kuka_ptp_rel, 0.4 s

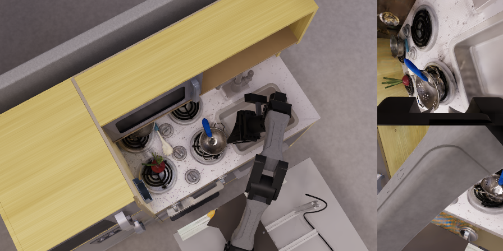R joints -46 133 106 -76 -44 -26, 326 -187 67, 38 60 -70, -27 -66 -70, 27. Camera 102 117 1647, 21 -12 -97, -50 -87 0

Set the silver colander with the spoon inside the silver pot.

PTP_REL {A1 0.96, A2 -0.29, A3 -1.73, A4 2.36, A5 0.19, A6 1.47}
GRIP(26.3)
